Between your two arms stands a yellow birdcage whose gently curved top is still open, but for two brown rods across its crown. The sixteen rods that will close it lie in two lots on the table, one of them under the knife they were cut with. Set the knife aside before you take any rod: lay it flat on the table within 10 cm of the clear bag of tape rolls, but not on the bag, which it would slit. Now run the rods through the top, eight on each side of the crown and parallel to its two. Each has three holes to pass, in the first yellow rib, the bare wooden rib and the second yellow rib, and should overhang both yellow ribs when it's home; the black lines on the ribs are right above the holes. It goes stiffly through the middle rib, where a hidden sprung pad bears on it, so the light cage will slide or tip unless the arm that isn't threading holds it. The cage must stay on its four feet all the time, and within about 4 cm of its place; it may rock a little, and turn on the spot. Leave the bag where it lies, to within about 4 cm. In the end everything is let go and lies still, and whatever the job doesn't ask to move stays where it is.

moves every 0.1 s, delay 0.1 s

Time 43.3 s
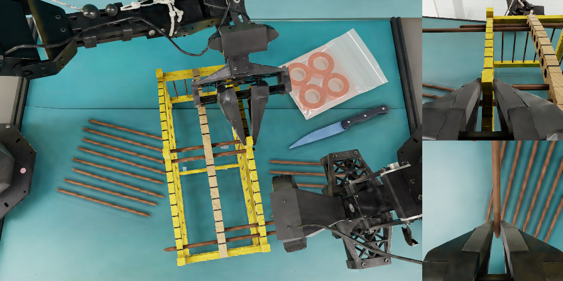C573 R549642261500600500485500599005 L517631287515530406401501485009

R476500497 L500512500
R475500496 L500512500
R474500497 L500512501
R480499497 L500512500
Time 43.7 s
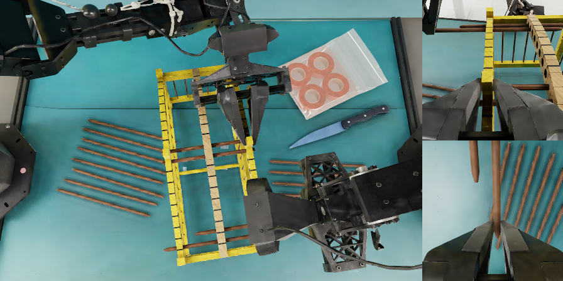C573 R541642260501600500485501599005 L517631287515530406401501485009

R485499498 L500513500
R489499499 L499512500
R490499499 L500512500
R491500499 L500513500
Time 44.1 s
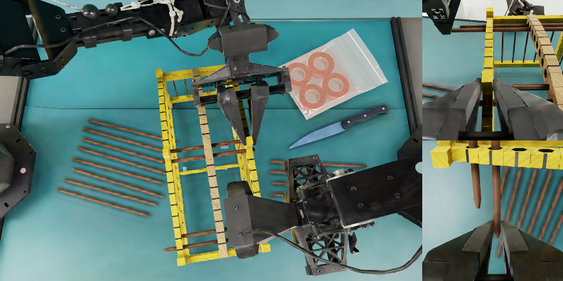C573 R535642259501600500485501599005 L517631287515530406401501485009

R492499499 L500512500
R495499500 L500512500
R497499500 L500512500
R499498500 L500512500
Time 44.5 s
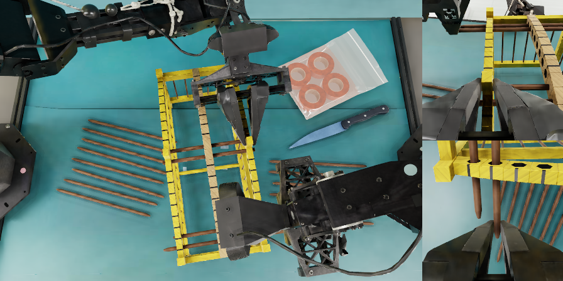C573 R533642259501600500485501599005 L517631287515530406401501485009

L500512500
L500512500
L500512500
L499513500
L500512500
L500512500
L500512500
L500512500
L500512500
L500511500
L500512500
R495500499 L500512500
R491501498500501501496 L500512500
R486502497 L499512500
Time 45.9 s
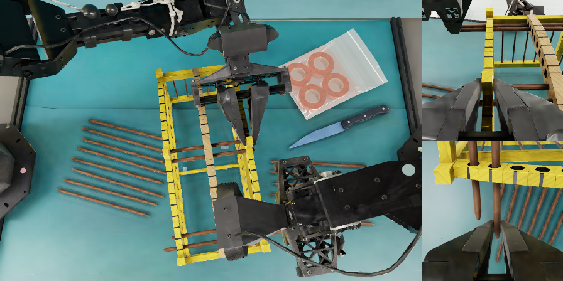C573 R532642259501600500485500599005 L517631287515530406401501485009

R484502497 L500512500
R486502497 L500513500
R489502498 L500512500
R493501499 L500512500
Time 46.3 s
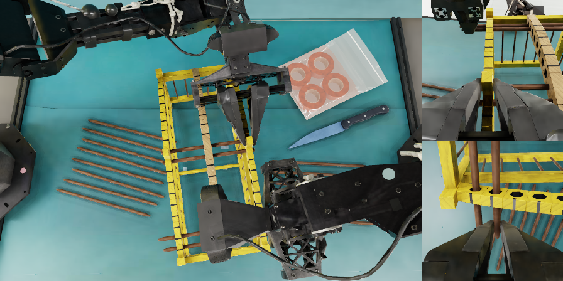C573 R527642258500600500485500599005 L517631287515530406401501485009

R497501499 L500513500
R500501500500501499514 L500511500
R502501500500501499507 L500512500
L500512500
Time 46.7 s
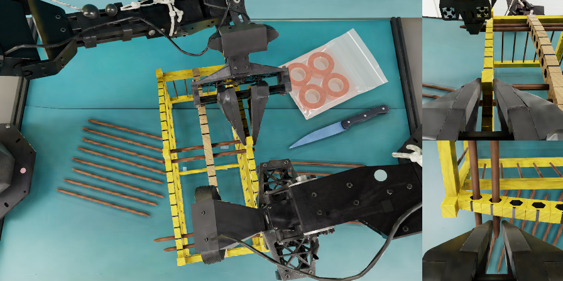C573 R526642258500600500485500599010 L517631287515530406401501485009

R503502498 L500512500
R509497499 L500512500
R515492501 L500512500
R536493504 L500512500
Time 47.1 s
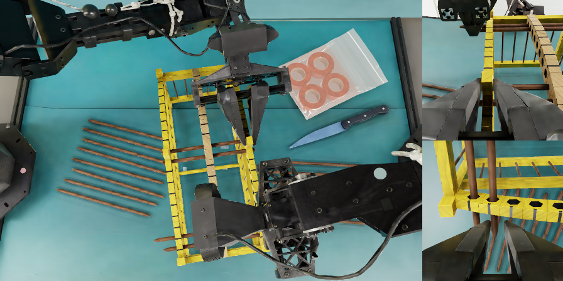C573 R526641258500600500486500599011 L517631287515530406401501485009

R553495505 L500512500
R565511503499503500500 L500512500
R569526499499506501500 L500512500
R570537496499508501500 L500512500
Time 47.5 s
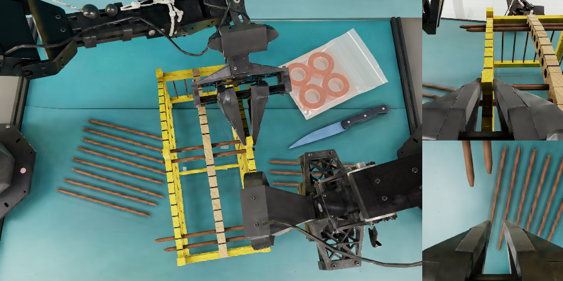C573 R543642261500600500490500600011 L517631287515530406401501485009

R570542496499509500500 L500512501
R567543497500508500505 L500512500
R563543498500508500505 L500512500
R549542499500506500500 L500512500
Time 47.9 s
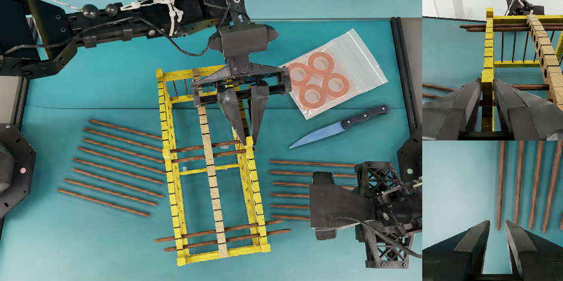C573 R565655259497600498503502600014 L517631287515530406401501485009

R537541500500504499500 L500513500
R524540501 L500511500
R518540502 L500512500
R513534502502499497500 L500512500
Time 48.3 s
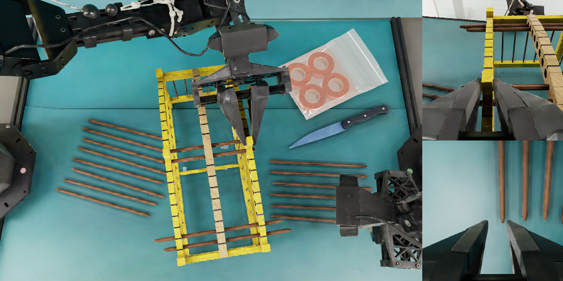C573 R575667258495600497509503600015 L517631287515530406401501485009

R510527502502499497500 L500512500
R509517502501499498500 L500512500
R510511503501499497500 L500512500
R509506502 L500513500
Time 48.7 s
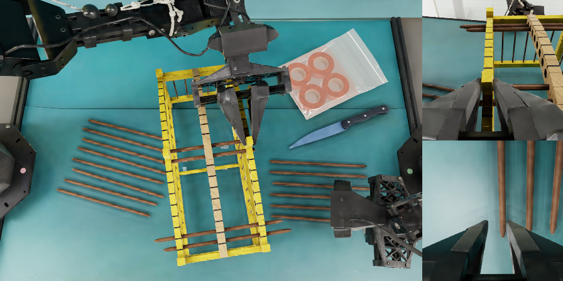C573 R575674258495600497509503600015 L517631287515530406401501485009

R509506503502499497500 L500512500
R509506503502498498500 L500512500
R509505503502498498500 L500512500
R507504502 L499512500
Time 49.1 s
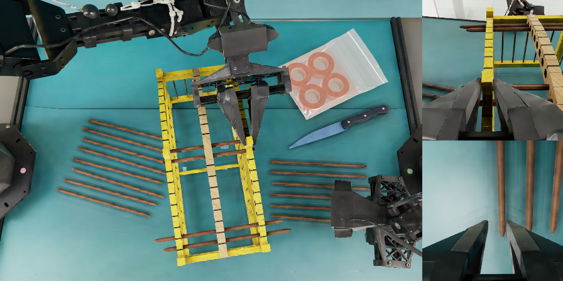C573 R576674258496600498509503600015 L517631287515530406401501485009

R505503502 L500512500
R503502502 L500512500
L500512500
L500512500
